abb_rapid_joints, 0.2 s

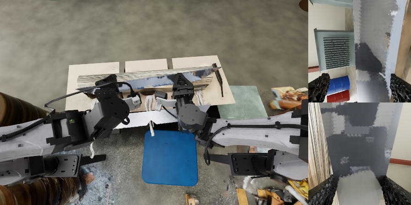R joints 66 111 40 61 60 -85, 303 -92 645, 99 8 -8, 7 8 99, 59. L joints -65 88 44 0 -56 47, 274 141 657, 92 -2 -39, -39 -7 -92, 81. Camera 57 3 1065, 35 0 -94, -1 -100 0
T_ROB_R: MoveAbsJ [65.9,111.5,40.4,60.8,60.3,-85.1], vmax, fine, tool0;
T_ROB_R: g_MoveTo 59.1;
T_ROB_L: MoveAbsJ [-65.1,87.7,44.2,-0.3,-56.4,46.7], vmax, fine, tool0;
T_ROB_L: g_MoveTo 81.1;

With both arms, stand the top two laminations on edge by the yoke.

T_ROB_R: MoveAbsJ [65.7,111.3,40.1,62.4,60.1,-83.9], vmax, fine, tool0;
T_ROB_R: g_MoveTo 44.6;
T_ROB_L: MoveAbsJ [-56.4,87.7,63.1,-38.6,-21.7,35.9], vmax, fine, tool0;
T_ROB_L: g_MoveTo 81.6;
